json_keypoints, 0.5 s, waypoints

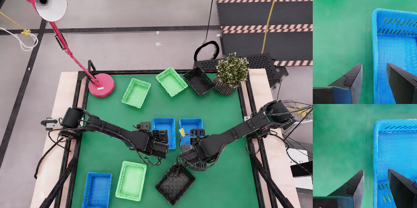R -92 -146 65, 20 11 -97, 98 0 21, 26. L -16 54 65, 53 -17 -83, 0 -98 19, 26. Camera -265 2 1005, 40 3 -92, 0 -100 -3
{"right": {"points": [-116.4, -159.2, 181.5, -114.5, -145.6, 60.0, -69.2, -145.5, 69.6]}, "left": {"points": [-79.2, 74.2, 164.8, -15.8, 31.7, 69.3, -15.6, 77.0, 60.5]}}

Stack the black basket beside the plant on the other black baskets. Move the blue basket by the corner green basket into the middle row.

{"right": {"points": [-125.0, -164.3, 218.6, -123.3, -150.5, 97.1, -77.6, -150.4, 106.7]}, "left": {"points": [-86.1, 81.1, 201.2, -22.5, 38.0, 106.0, -22.6, 84.4, 96.7]}}
